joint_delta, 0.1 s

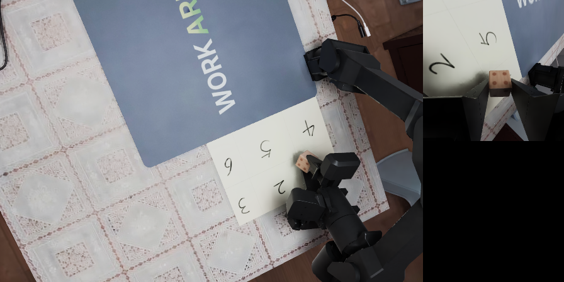R joints 59 114 76 -88 8 87, 133 173 60, -17 -57 -81, -37 -72 59, 27. Camera 427 -85 748, -18 18 -97, -89 38 24

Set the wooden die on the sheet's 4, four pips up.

R556486444501534714495
